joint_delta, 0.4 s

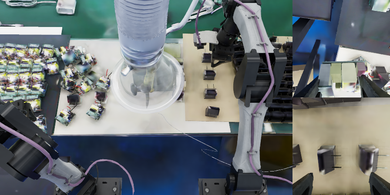R joints 1 140 132 -87 -11 -87, 452 -192 85, -9 19 -98, 99 -4 -10, 68. L joints 51 97 69 -73 12 -50, 182 402 98, 4 -28 -96, 98 22 -2, 43. Camera -86 44 909, 41 0 -91, 1 -100 0

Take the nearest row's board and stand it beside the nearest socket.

R503251151654571605501 L402321369480462518489
